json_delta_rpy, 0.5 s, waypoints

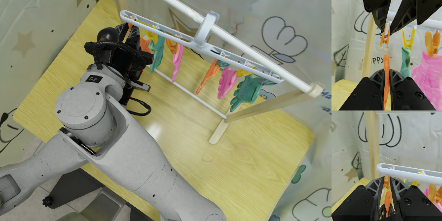R 543 172 326, 86 32 -40, 37 -93 6, 15. L 530 156 241, 98 18 3, 17 -97 18, 5. Camera 373 -38 800, 9 6 -99, 56 -83 0

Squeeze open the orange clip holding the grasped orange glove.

{"right": {"position": {"x": -2.0, "y": 6.5, "z": 0.4}, "rotation": {"roll": 0.1, "pitch": 0.2, "yaw": 0.2}, "grip": 0.53}, "left": {"position": {"x": -71.7, "y": -23.1, "z": -16.0}, "rotation": {"roll": 0.0, "pitch": 0.6, "yaw": -0.8}, "grip": 0.00}}
